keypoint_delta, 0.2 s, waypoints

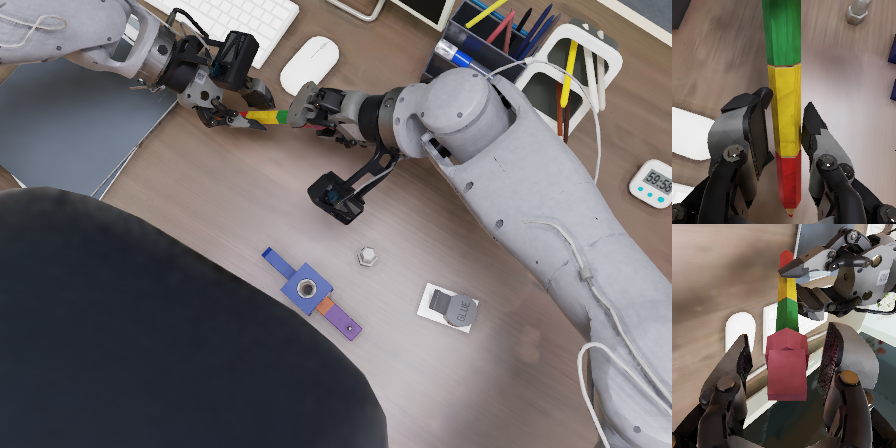R -36 768 277, -72 65 24, -60 -75 27, 52. L -105 827 301, 79 54 -29, -35 0 -94, 20. Camera 967, 0 98 18, 100 0 0

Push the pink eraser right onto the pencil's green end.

R523483490506505499499500503 L500500500507500518493500482
